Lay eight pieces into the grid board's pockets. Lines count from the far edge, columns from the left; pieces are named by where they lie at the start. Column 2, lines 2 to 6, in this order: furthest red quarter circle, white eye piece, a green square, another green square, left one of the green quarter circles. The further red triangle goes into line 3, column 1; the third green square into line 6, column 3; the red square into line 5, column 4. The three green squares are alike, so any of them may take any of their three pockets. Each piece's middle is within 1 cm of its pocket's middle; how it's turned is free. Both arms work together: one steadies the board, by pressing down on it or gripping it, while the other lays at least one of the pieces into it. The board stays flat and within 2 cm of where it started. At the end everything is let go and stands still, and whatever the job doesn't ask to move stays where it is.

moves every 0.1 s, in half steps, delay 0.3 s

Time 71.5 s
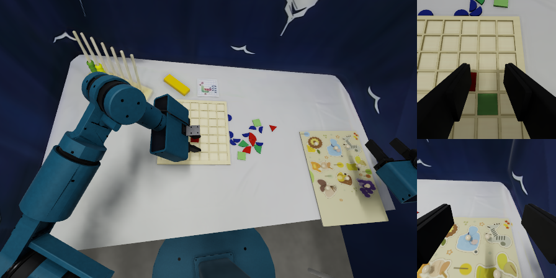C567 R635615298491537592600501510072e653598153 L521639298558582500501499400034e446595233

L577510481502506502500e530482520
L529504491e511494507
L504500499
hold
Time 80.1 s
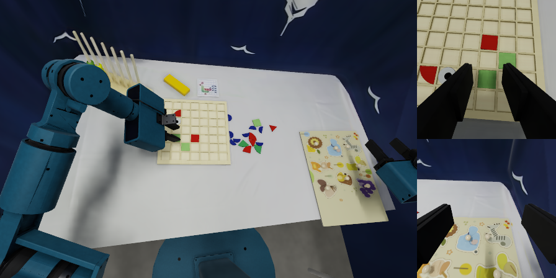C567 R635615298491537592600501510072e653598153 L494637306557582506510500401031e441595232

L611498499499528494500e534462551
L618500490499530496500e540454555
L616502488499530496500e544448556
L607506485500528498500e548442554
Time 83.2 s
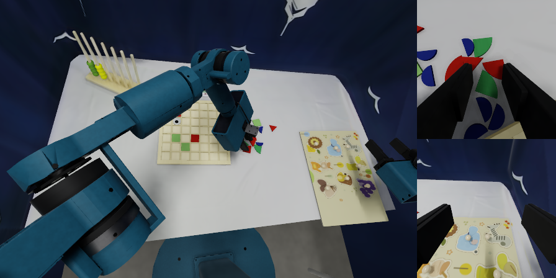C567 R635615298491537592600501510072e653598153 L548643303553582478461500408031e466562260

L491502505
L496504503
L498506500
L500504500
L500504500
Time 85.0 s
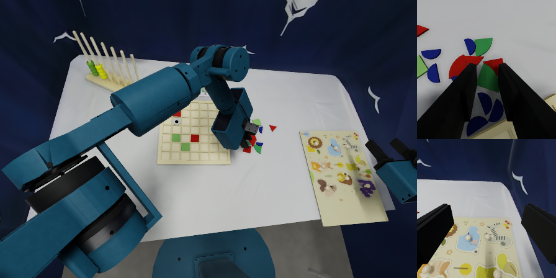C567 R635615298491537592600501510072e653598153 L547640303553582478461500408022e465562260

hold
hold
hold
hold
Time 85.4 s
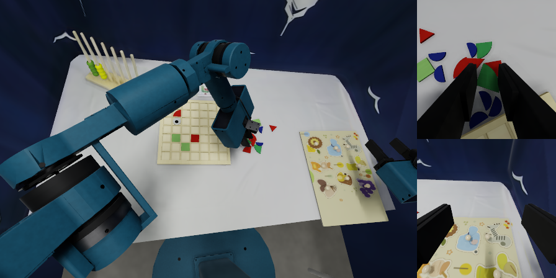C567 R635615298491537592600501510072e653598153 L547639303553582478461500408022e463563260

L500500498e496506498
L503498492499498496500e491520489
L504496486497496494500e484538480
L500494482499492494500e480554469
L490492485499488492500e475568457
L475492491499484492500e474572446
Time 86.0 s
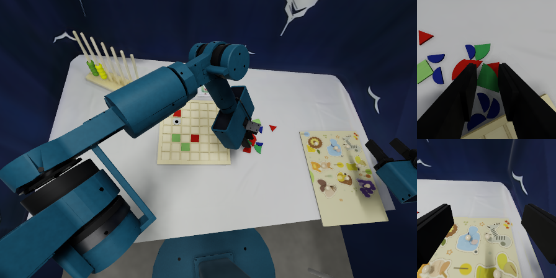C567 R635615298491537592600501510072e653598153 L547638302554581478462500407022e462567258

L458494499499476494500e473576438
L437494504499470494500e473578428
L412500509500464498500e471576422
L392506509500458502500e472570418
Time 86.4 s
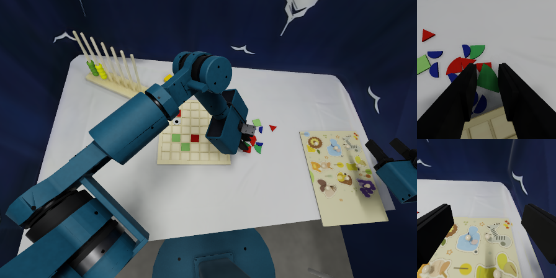C567 R635615298491537592600501510072e653598153 L542636300561578485475501403022e456581247

L378508505500456504500e474562416
L373510499499458506500e477552421
L374512495499460508500e481542427
L391512489499464508500e485532438
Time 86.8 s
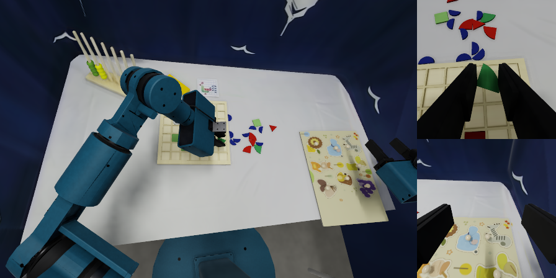C567 R635615298491537592600501510072e653598153 L516637302561579506509501400022e450597229

L415510488497472506500e490522452
L449504492500484502500e493512473
L480502498e497504490
L496500498
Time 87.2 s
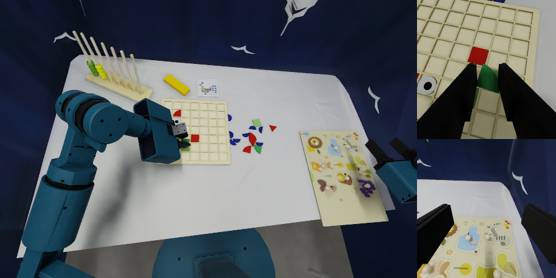C567 R635615298491537592600501510072e653598153 L496639300555582518531500405022e447603218

hold
hold
hold
L498510500e500500500
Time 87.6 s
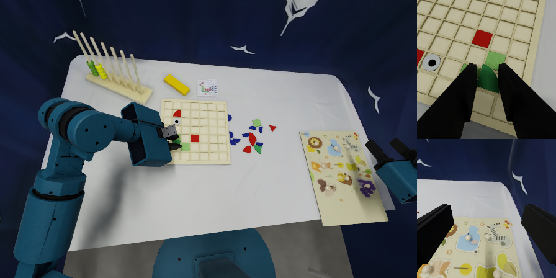C567 R635615298491537592600501510072e653598153 L494639300554582520533501406022e447605215

L498524500e499502494
L496526500e499504492
L496514500e499502496
hold
hold
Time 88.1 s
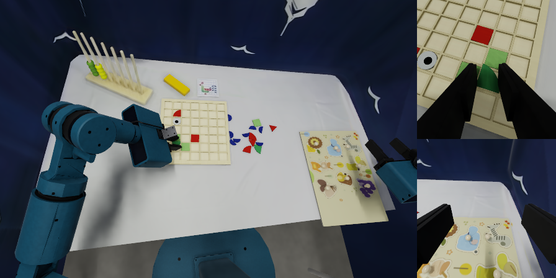C567 R635615298491537592600501510072e653598153 L493642300554582520533501406022e447605215

hold
hold
L500500500500498500514
L500500500500498500511
hold
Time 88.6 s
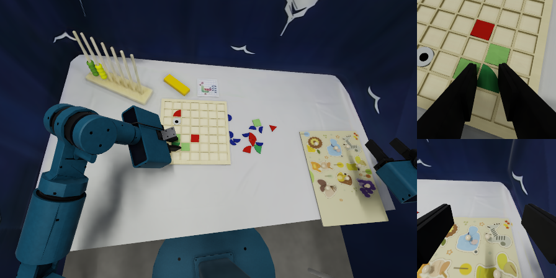C567 R635615298491537592600501510072e653598153 L493643300554582520533501406022e447605214

hold
hold
hold
hold
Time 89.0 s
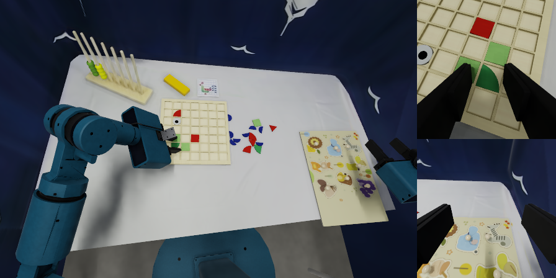C567 R635615298491537592600501510072e653598153 L493643300554582520534501406033e446605214

L500492500
L500484500
L500478500e474496513
L500472500e468494516
L498476502
L500488502
hold
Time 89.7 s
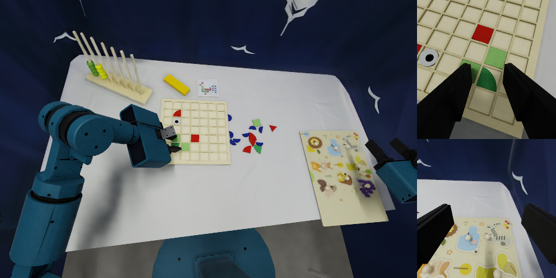C567 R635615298491537592600501510072e653598153 L493638300554582520535500406033e444605215

hold
hold
L511500505e501496508
L538500515499504496500e508492519
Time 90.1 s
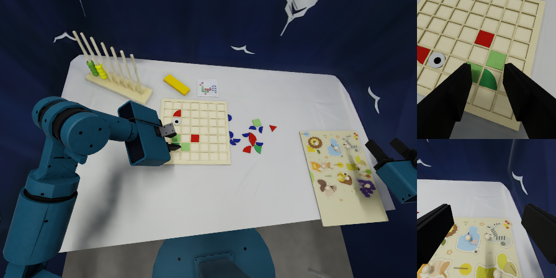C567 R635615298491537592600501510072e653598153 L493637300554582521535501406033e443604217

L573498527501508492500e514484534
L604496537501510490500e520478547
L624498539499510488500e527470556
L634498539499510488500e531462562
L637500535501510490500e532456566
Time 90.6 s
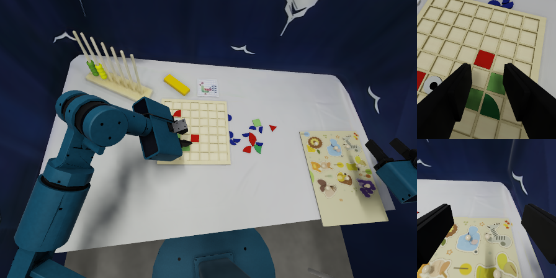C567 R635615298491537592600501510072e653598153 L507637305559579518530499405033e446601223

L631506532501508494500e534450567
L619510531e538446565
L601512531502502498500e537444559
L579514532e532446550
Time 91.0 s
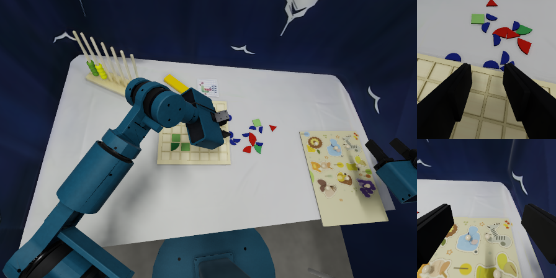C567 R635615298491537592600501510072e653598153 L537638314566574514524497403033e452592236

L559512531504498502500e531450544
L539512531503496504500e524458533
L523508525504496502500e519468525
L512502516e508482513
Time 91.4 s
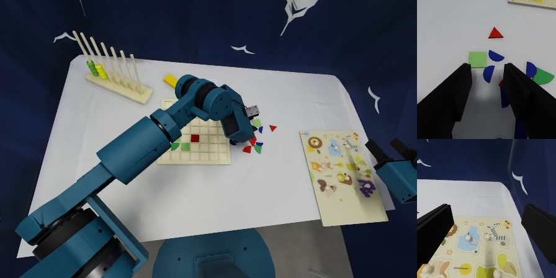C567 R635615298491537592600501510072e653598153 L555641321567573516525498403033e459582247

L505500505e503494504
hold
hold
hold
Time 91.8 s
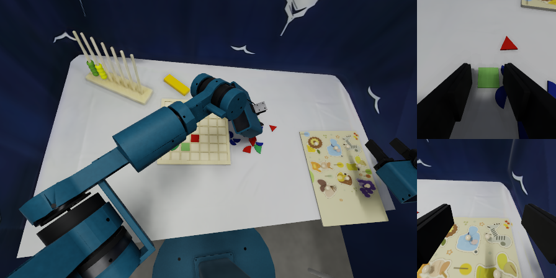C567 R635615298491537592600501510072e653598153 L558642324566573518526500404033e462576251

hold
L500502502
L502504500500504500500
L502504500
L502502502500502500500
L502504500500504500500
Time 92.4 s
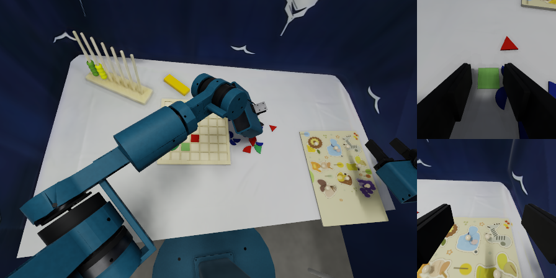C567 R635615298491537592600501510072e653598153 L559643323566574517524500403033e463576252

L502504500
hold
Le495490507
Le495492507
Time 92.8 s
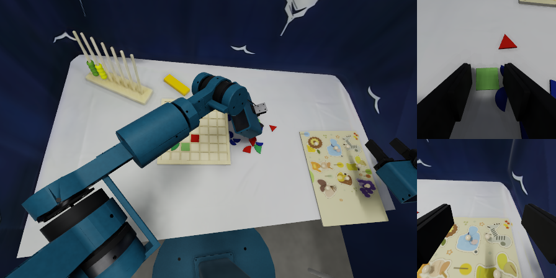C567 R635615298491537592600501510072e653598153 L559643324566574515523500403033e464574253

hold
hold
hold
hold
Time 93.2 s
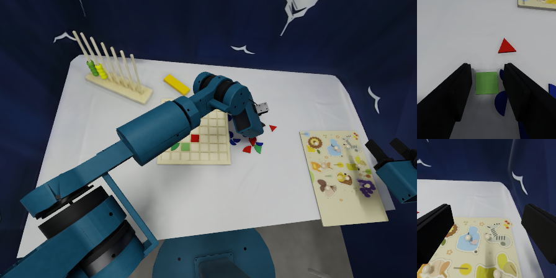C567 R635615298491537592600501510072e653598153 L560642324566573516523500403033e464573253

hold
hold
hold
L498502502
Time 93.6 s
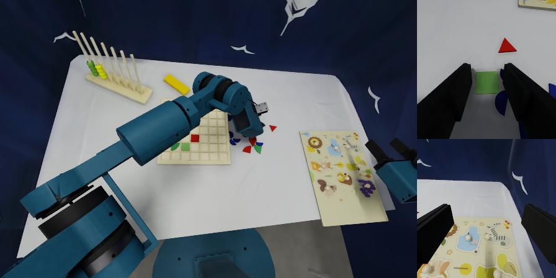C567 R635615298491537592600501510072e653598153 L560643324566573515523500403033e464573253

L494502503
L496504501
L498508500
L500508500
L500506500
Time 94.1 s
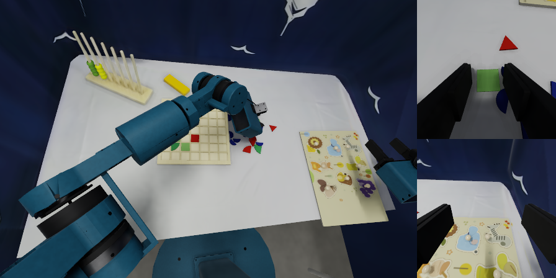C567 R635615298491537592600501510072e653598153 L559643324566573515522500403033e464573253

L500502500500502500487
L500502498500502500487
L500500500500500500494
hold
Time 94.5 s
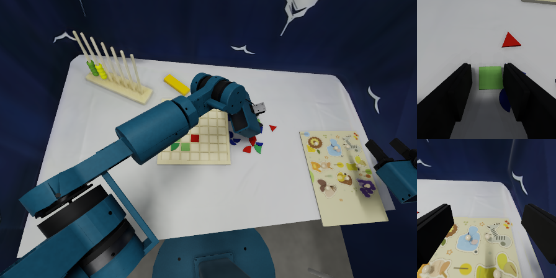C567 R635615298491537592600501510072e653598153 L559644325567573515522500403026e464573254

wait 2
L500492500
L502484500500500500507
L502478500
L500474500
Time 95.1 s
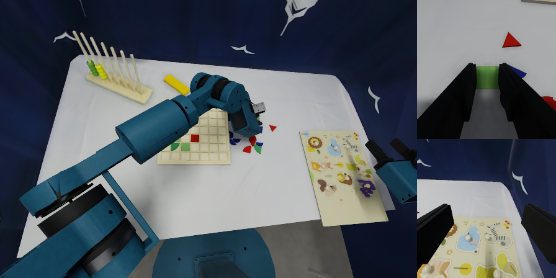C567 R635615298491537592600501510072e653598153 L559643324567573515522500402023e464573254

L498476502
L500488502
hold
hold
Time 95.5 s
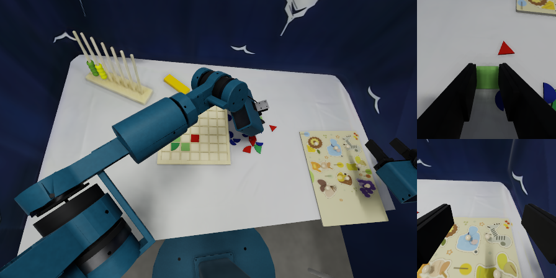C567 R635615298491537592600501510072e653598153 L559639324567573515522500402023e462573254

hold
L492500499e494506497
L470500496498504500500e485514492
L442500493496508500500e474524485
L414500492496508500500e462534477
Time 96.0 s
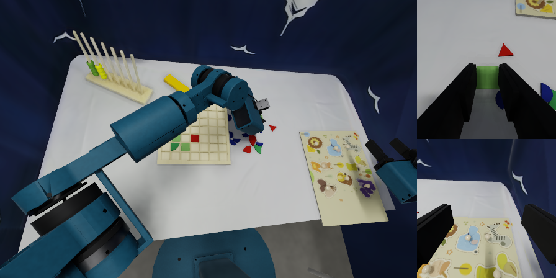C567 R635615298491537592600501510072e653598153 L559638324566573515522501402023e460574253

L388500490498510500500e455542470
L368498490500512498500e454542464
L351500484500510498500e452542462
L343502479500508498500e453540458
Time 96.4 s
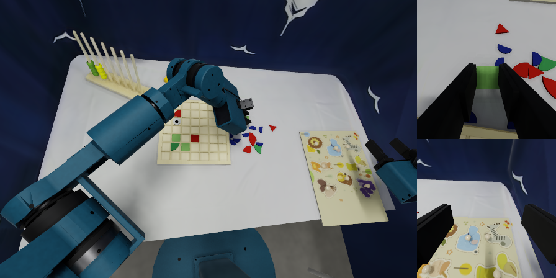C567 R635615298491537592600501510072e653598153 L537638321567574507512498401023e453581248

L348506471502508500500e458534461
L364506471502506500500e466528464
L395506473e475520473
L438502482502502500500e486512482
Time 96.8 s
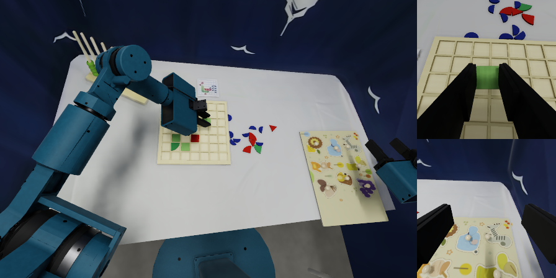C567 R635615298491537592600501510072e653598153 L504639316568573503505499400023e444588241

L477502493e495504493
hold
hold
hold
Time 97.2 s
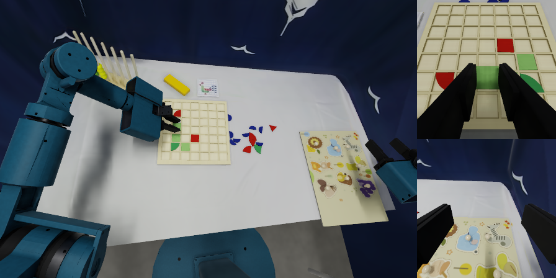C567 R635615298491537592600501510072e653598153 L493639313568573503503501400023e441591237

hold
R485506504498498504500e497504508
R443524517492496513500e488518531
R387540533485490522500e476534562
R330550540478484530500e465544592
R282548540472476531500e453546619
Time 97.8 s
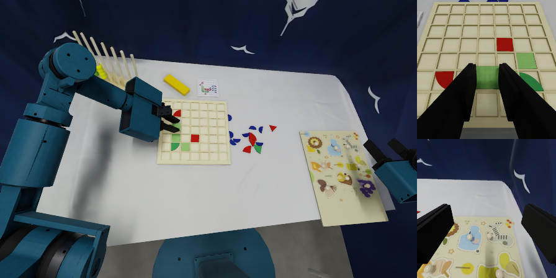C567 R630618299488539591599505511072e651600158 L493639313568573502503501400023e440592237

R247544525467468524500e444542642
R229528505466462516500e438530660
R236518482467458504500e433512669
R269512464469458490500e430494675
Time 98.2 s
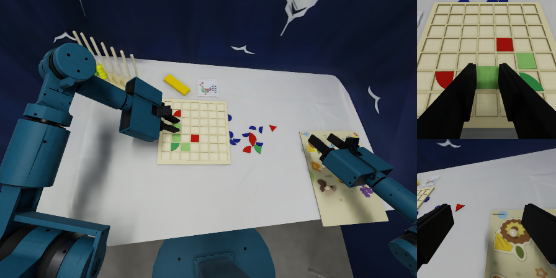C567 R577631305460556573591532526072e640608186 L493639313568573502503501400023e440592237

R312508453475458477500e431476671
R371516454482464464500e433460655
R420514464489472458500e437448637
R462510483495480457500e445444620
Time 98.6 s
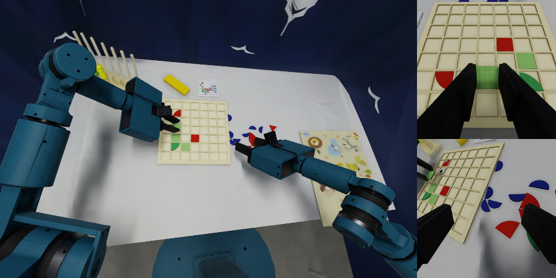C567 R535636297449573545585532543072e628608216 L493639313568573502503501400023e440592237

R494506499501488460500e455448591
R505498509504492468500e466456566
R505498507502496482500e481474538
R501498504503498494500e492490513
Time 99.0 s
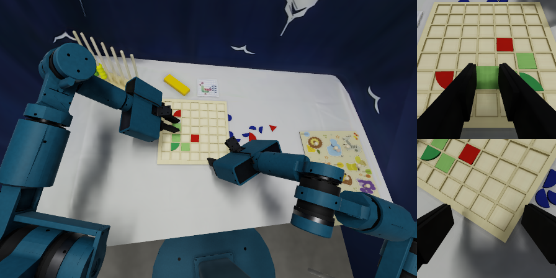C567 R526640292469589534583508555072e617599241 L493639313568573502503501400023e440592237

hold
hold
hold
hold
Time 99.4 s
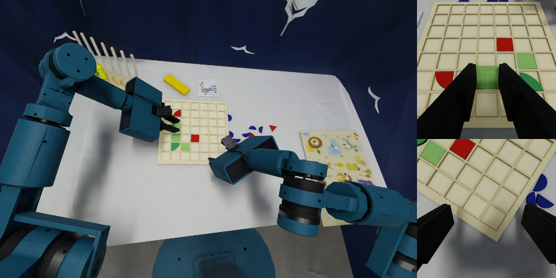C567 R527639293476591534583500556072e613594247 L493639313568573502503501400023e440592237

R500504500500500500462
R500508502500500500462
R500510502500500500474
R500508502500500500490e506490517
R500504502e507488523
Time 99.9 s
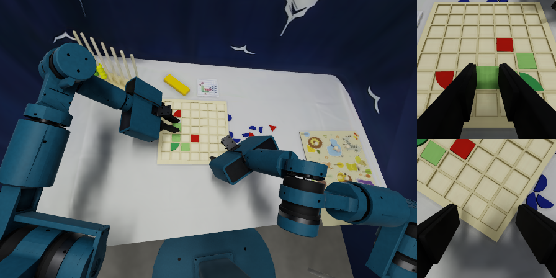C567 R526640293476591535583500556044e614594248 L493639313568573502503501400023e440592237

R501504504
R500506502
R500506502
R500506502e504492515
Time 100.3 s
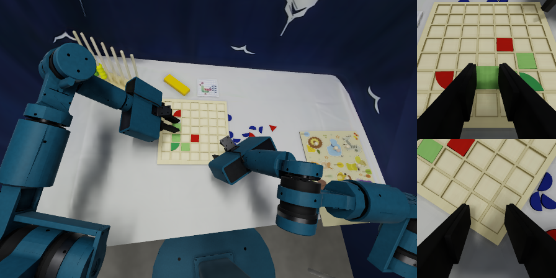C567 R526641293476591534583500556035e615593250 L493639313568573502503501400023e440592237

R500506500e506490519
R502504502
R500504502
hold
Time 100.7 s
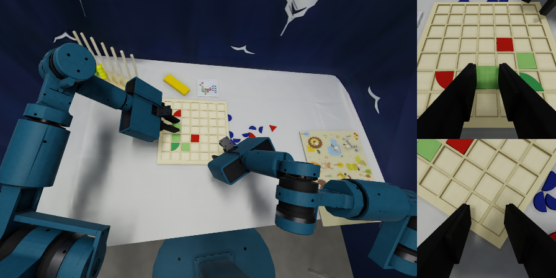C567 R526643293476591534583500556035e615592251 L493639313568573502503501400023e440592237

R500504500
R500504500e504492515
R500504500e504490517
R501502504
